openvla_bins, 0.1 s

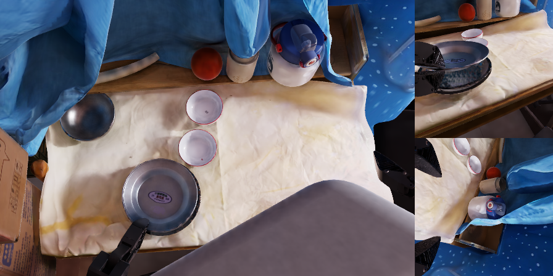R 318 -2 680, -41 -50 76, 87 -47 16, 92. L -126 173 794, 33 -50 80, -26 77 59, 3. Camera 889, 0 -30 -95

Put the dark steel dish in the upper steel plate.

128 128 128 128 128 128 255 128 130 135 128 127 129 0
